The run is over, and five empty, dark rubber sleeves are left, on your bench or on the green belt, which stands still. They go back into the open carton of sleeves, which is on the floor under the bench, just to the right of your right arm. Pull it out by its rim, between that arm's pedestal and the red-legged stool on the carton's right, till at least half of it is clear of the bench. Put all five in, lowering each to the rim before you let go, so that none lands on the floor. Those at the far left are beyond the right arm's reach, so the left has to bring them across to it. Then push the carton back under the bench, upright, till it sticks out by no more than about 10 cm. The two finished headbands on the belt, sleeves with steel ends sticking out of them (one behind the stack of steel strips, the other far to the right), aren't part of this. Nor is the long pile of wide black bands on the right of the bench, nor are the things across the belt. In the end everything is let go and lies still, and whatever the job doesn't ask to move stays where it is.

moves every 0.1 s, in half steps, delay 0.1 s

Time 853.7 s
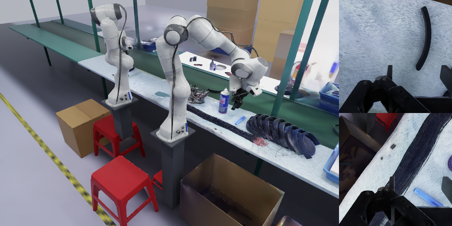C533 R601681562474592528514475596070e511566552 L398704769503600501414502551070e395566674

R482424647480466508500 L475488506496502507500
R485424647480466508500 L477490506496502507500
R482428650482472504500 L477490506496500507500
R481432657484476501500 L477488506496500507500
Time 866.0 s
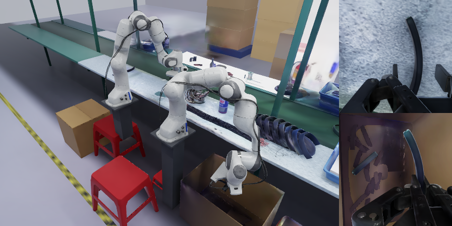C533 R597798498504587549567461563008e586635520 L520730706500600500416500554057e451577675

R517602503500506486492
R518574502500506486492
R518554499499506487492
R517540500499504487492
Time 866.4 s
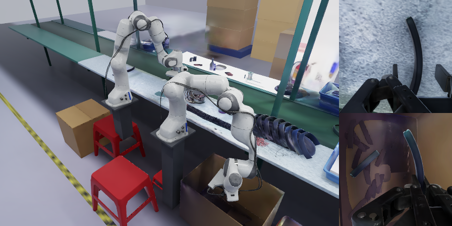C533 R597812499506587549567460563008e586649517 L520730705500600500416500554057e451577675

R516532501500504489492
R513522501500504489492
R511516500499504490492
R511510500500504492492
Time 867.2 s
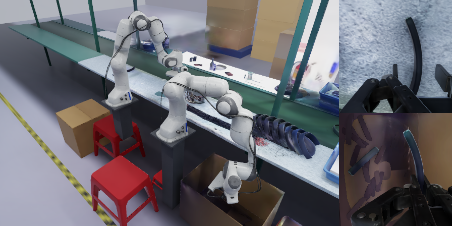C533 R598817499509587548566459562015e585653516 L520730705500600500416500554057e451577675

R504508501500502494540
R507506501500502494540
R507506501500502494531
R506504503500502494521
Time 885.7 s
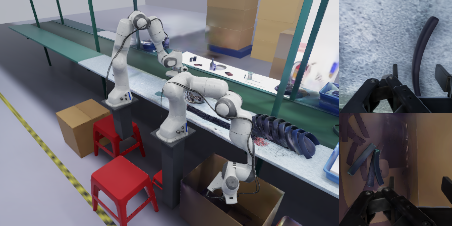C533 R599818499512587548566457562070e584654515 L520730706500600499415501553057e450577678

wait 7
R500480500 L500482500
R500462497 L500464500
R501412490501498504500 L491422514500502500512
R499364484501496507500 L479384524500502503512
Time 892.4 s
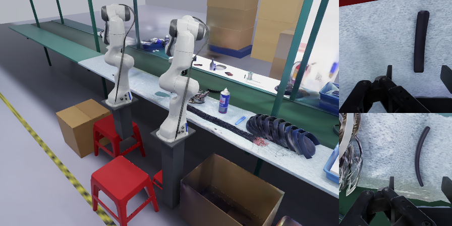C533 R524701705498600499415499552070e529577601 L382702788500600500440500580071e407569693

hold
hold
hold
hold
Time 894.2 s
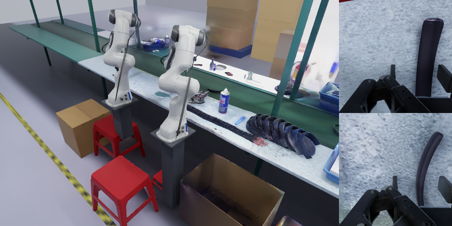C533 R520730705499600499415500553062e532589616 L377729789501600499439501579062e414581716

R500498503 L493518516
L493516516
R501500501500500500460 L494516514501504501460
R501500501500500500460 L493518513500504503460
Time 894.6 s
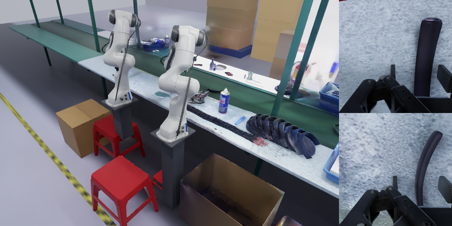C533 R519730705500600499415500553060e532589617 L377730789501600499439501580061e414582717

R501502501500500500460 L493518510500504503460
R500502500500500500460 L496514507500502503460
R500502500500500500462 L499508504500500500460
R500502500500500500472 L500506500500500500468
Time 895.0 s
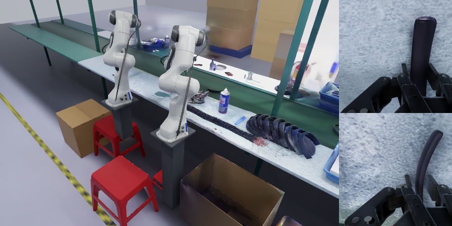C533 R520730705500600499415500553023e532589617 L376731791500600500441500580028e414583719

R500500500500500500482 L501506496499500501477
R500500500500500500492 L501506496499500501479
R500500500500500500492 L501506496499500501479
R500500500500500500492 L501506496499500501479
L501506496
L501506496
L501506496
L501506496
L501506496
R500482500 L501490496
R500464500 L501472496
R501416496 L516428493
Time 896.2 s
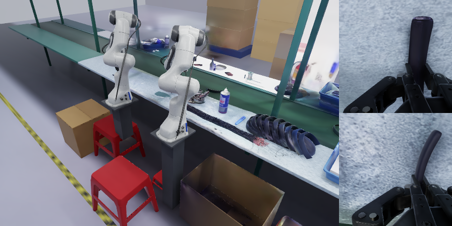C533 R520730706500600499415500553008e532588616 L376731791500600500441500580022e414583718

R503372489 L530384487
R520336460497504503492 L582374472499494499490
R540318432496506507492 L635380451497488494490
R570336391494514511492 L673416427496484493490
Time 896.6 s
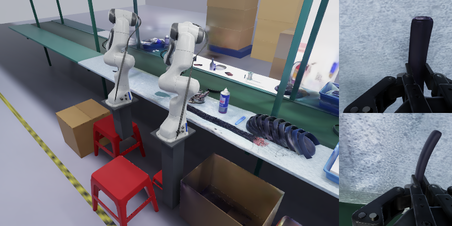C533 R521716708500600501417499556008e530583609 L380721794497600501441497581022e415579712

R591362359493522516492 L689446412496484493490
R601390338491526517492 L687466402494484494490
R603404331490526518492 L680474400496484496490
R598412329490526518492 L674476400499484496490
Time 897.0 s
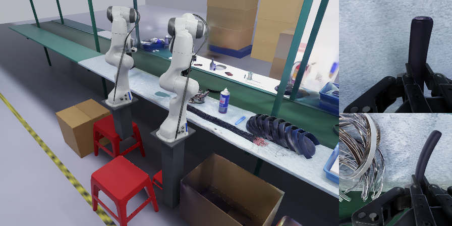C533 R536695694493600499426496567008e526572591 L407714787499600500437499578022e416572699

R594412334490528518492 L672476400500482497490
R588414336490528518492 L667478399503482497490
R584414341491528520492 L665478396503484497490
R581420343493530521492 L659480393503484497490
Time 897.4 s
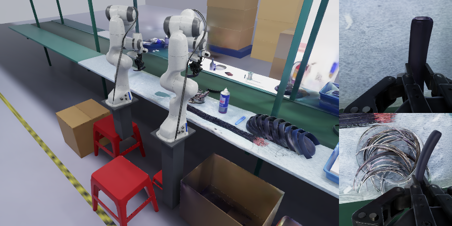C533 R554682672486599494439496579008e521567576 L434713775499600499432500573022e416569691

R579422346493530521492 L655482389501484499490
R577430348494530520492 L649482386501484499490
R576434349497530520492 L645484385501484499490
R573442349503528517492 L639486382503482500490
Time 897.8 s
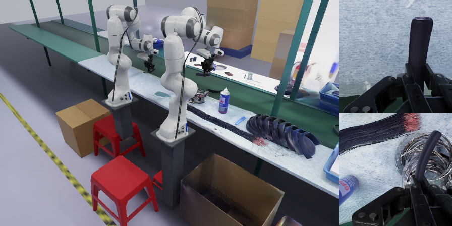C533 R571671650477597492455497589008e517565566 L459712761500600498428501569022e418568686

R574446348506526514492 L635486380503482500490
R571460342510526513492 L632488378503482500490
R569472336510526510492 L629488375504484499490
R557494331511524509492 L626490375504484499490
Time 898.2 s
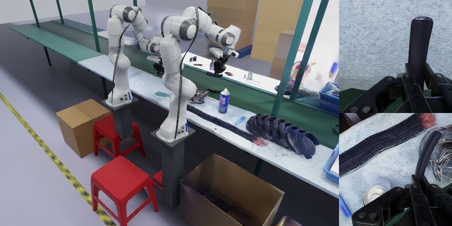C533 R587664628471596498473493596008e514565559 L482712744500600498424501565022e422568682

R546510328511524509492 L625492373503482500490
R531528326510522510492 L624494375503482500490
R519538326510520510492 L625498376503482500490
R509546330511524506492 L615518383501482501490
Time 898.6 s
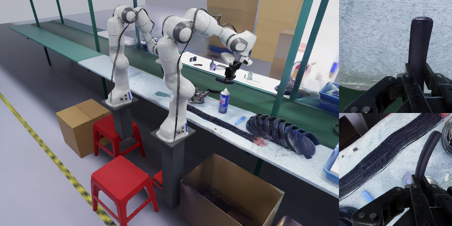C533 R599665601468594507490489599008e513565555 L502711724500600499421501561022e427568679

R505552332513528501492 L607536392501482501490
R502558335514530497492 L577560424501486501490
R498562336516532493492 L554576452501488501490
R494566340514532492492 L530576479501490501490
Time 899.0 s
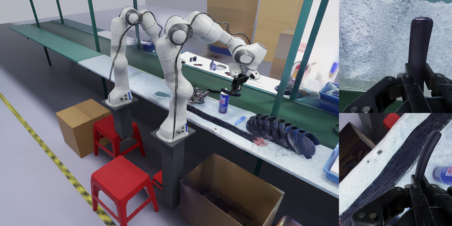C533 R602674574468593516508485599008e513566552 L517717707500600499418501557022e437571678

R492570342514532492492 L517570494501492501490
R491574343514530492492 L510548499503492500490
R492578344514530494492 L508532500501492499490
R494586346516530496492 L507518499501494499490
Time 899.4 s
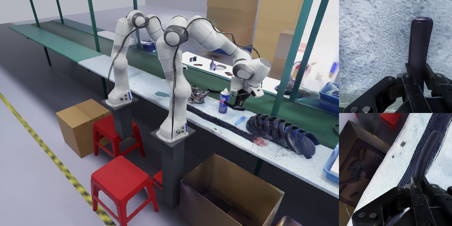C533 R602683547476593527527479594008e514566549 L519728706499600499417500556022e447576681

R495592350517530497492 L506510497501494499490
R502604357518532499492 L506502497
R506614359517532500492 L506496497
R511632366518534502492 L504492499
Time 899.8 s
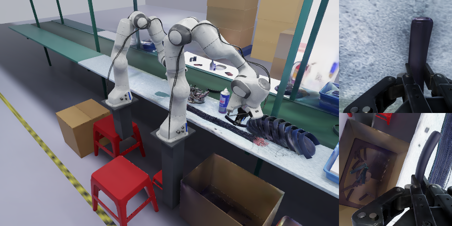C533 R600696524484591538544472585008e526567548 L519731706499600498417500555022e449578682

R511648371517534503492 L504490499
R509666384514528503492 L503490497
R509680395513522501492 L503490497
R509692418508514497492 L500490497503496500535
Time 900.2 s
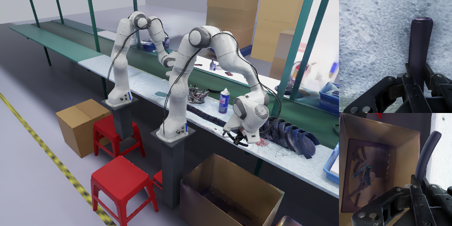C533 R600715506492588547561467572008e553576546 L520731706500600498416501555022e450578682

R512698435507508493492 L499490499503498500535
R512700452506506489492 L496490501503500500534
R513700465504504487492 L493492504503500500525
R513700479504506484492 L491494506501500501517
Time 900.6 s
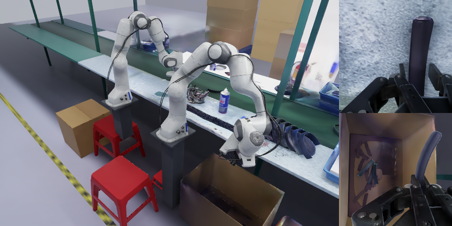C533 R599743496495587549565466568008e574595537 L521731705500600499415501553044e450578681

R513700487503506483492 L490498504501502501509
R514698500503506483492 L489500500
R513698507503506483492 L490500499
R514696514502508482492 L494500497
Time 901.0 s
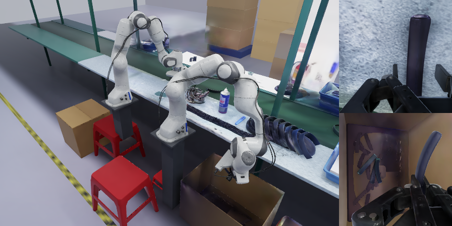C533 R598771494500587549566464566008e584615527 L520730706500600500415500553057e449577681

R514696520502508482492
R514676520500508483492
R514658517501506484492
R517624511501506484492
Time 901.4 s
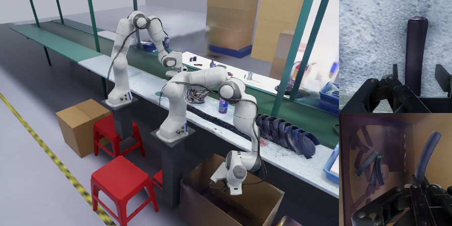C533 R597798498504587548567462564008e586636520 L520730706500600500416500554057e449577680

R521600507501506484492
R523570503500506486492
R524550502500506486492
R521536502500506486492
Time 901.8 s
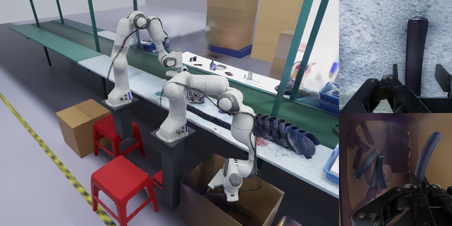C533 R596813499506587548567461563008e586649517 L520730706500600500416500554057e449577680

R520528503501506487492
R516520504501506487492
R516512504500504489492
R516506504500504489492
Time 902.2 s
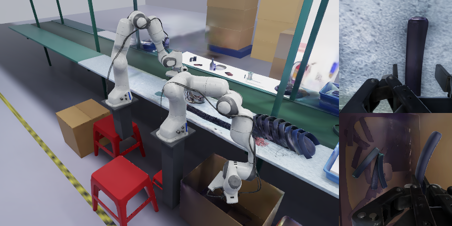C533 R597817499507587548567460563008e585653517 L520730706500600500416500554057e449577680

R514504506501504490492
R514506506501504490540
R513508507501504490540
R508508506501504490540
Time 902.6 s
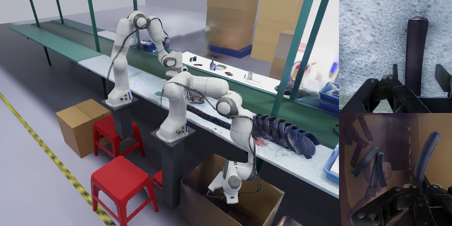C533 R598817499508587548567459563015e585654516 L520730706500600500416500554057e449577680

R507506504500504492540
R507504501501502493540
R508502503501502493531
R508502503501502493521
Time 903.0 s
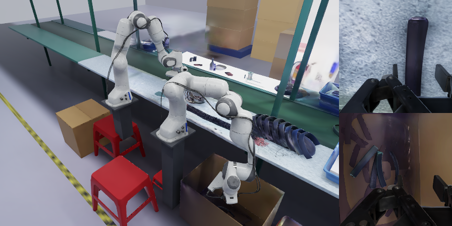C533 R598818499509587548567459562053e584654516 L520730706500600500416500554057e449577680

R506502503500502494512
hold
hold
hold
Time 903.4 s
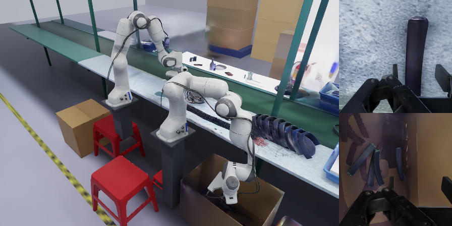C533 R599818499512587548566457561070e584654515 L520730706500600500416500554057e449577680

hold
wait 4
R499480499 L500482500
R500462497501498501500 L501466501
R501412490501496504500 L497420511
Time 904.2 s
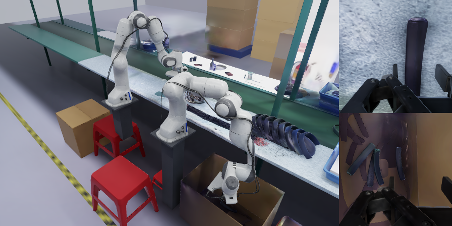C533 R599818499512587548566457561070e584653515 L520730706499600500416500554057e448577680

R500364483501494507500 L493382524
R496318482503492508500 L474378571500500497508
R496286487506492511500 L453392614500500497508
R492272497508494514500 L430426654500502497513
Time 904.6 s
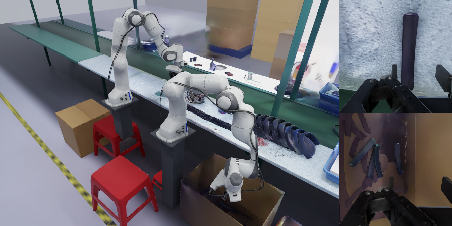C533 R601805494511588546564458565070e584643516 L519716710499600499415500553062e439572679

R489268506507496516500 L416458671500504500507
R484270518508496517500 L409478669500504500513
R481274527508496517500 L410488662500506500507
R481278538508496517500 L409490655499506499513
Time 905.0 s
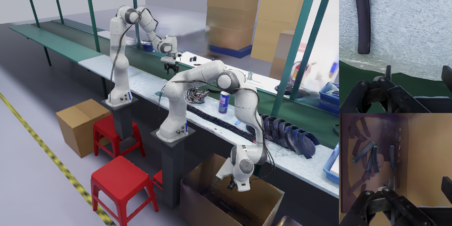C533 R603775490505588547562460567070e583619522 L507708734500600500414500551077e430569682

R481280547507496516500 L407490654499506499507
R481284561507496516500 L402492651499506499509
R481286572507496516500 L399494648499506499500
R480294588503492514500 L395500644496506499500
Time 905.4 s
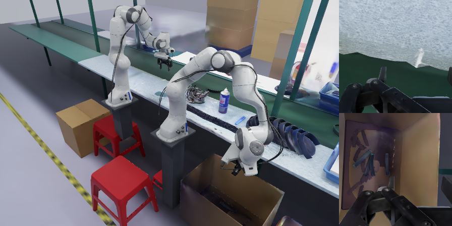C533 R604746492499587549561462570070e575597532 L491705757499600501414499551087e427570686

R480300599501488513500 L390504639496506499500
R480310619494480508500 L385506637497506497500
R478318631490472504500 L381510635497506497500
R477332650487468501500 L382510625497506497500
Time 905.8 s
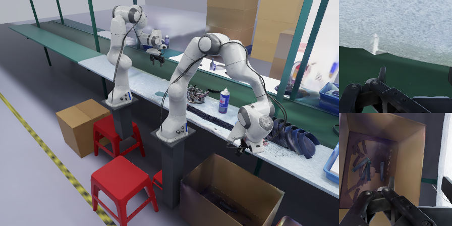C533 R605719503490588546555466577070e558579543 L472704778499600501414499552088e426571692

R474344661487466501500 L385512617497506497500
R471362670487466501500 L412512593497504497500
R469378674487468501500 L437514570
R468392675489468503500 L470514544497506497500
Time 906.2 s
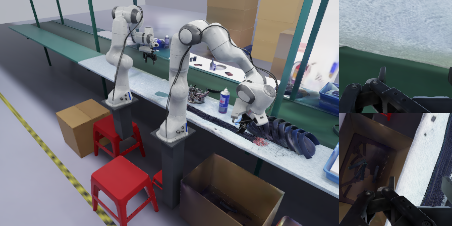C533 R606698525483591537537471588070e533568550 L454704793499600500414499552088e425573697

R467404674487468504500 L493514527497506497500
R465412670484468507500 L503512517497506497500
R464418665483468508500 L504510513499504496500
R462424661483466508500 L503510511499504496500
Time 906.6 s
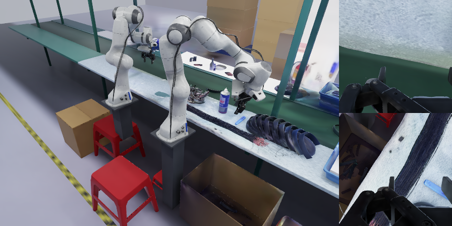C533 R605683554477593530519474595070e516565552 L452704796498600500415499552088e425574700

R460428655482464510500 L504510510499504496500
R457430653482464510500 L501510510
R461430651482464510500 L497508508
R460434653483470506500 L496504507
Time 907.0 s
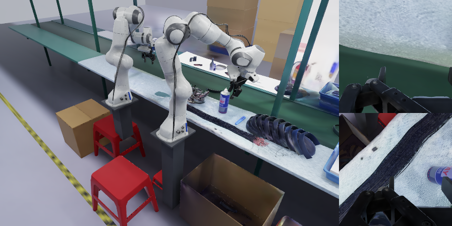C533 R601673581470593519498480598070e510566553 L452705797500600499415500553088e426574701

R457438655486474503500 L496500504
R445448658487476499500
R434454658487476499500
R419472654487474499500
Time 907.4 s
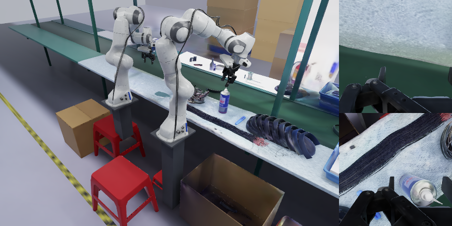C533 R595666607469595508480485597070e510565556 L452706798500600499416500554088e426575701

R409488649486474500500
R403508644486474500500
R405526642484476499500
R407540642490476496500
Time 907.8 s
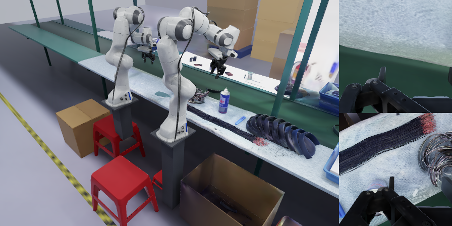C533 R580664631471596499462490592070e510565558 L452705798500600499416500554088e426575701

R407550642496476493500
R407558640501474490500
R406562638504472487500
R405566637506472486500
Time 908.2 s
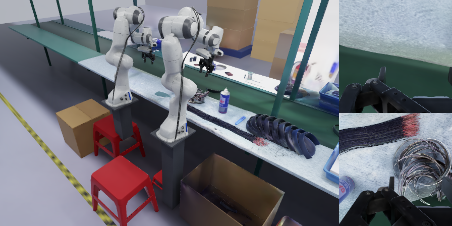C533 R564672654477597495446492584070e514565565 L452705798500600499416500554088e426575701

R402568637507472484500
R402572634506472486500
R406576632503472483500
R410580634503472483500
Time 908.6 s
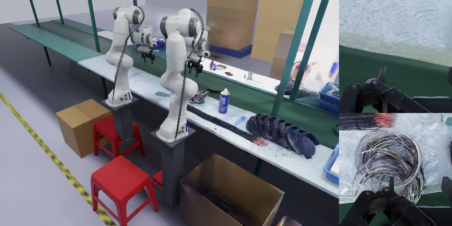C533 R547682674485599498431491572070e518566574 L452705798500600499416500554088e426575701

R410584637502474482500
R413584634501476484500
R416582631501476484500
R437568607499482487500
